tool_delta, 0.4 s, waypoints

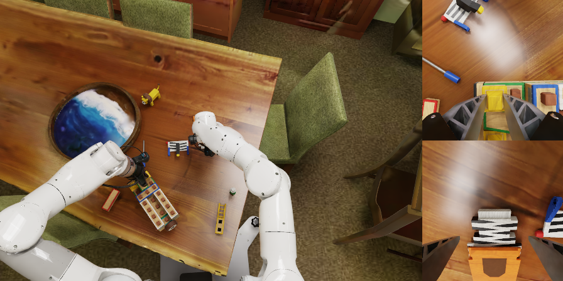R -32 1223 543, -3 97 25, -99 0 -12, 81. L -277 1147 364, 21 97 15, 61 -1 -79, 19. Camera 1285, -1 91 41, 100 1 0

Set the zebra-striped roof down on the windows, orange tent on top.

R500500500500500500501 L498499507500500500487
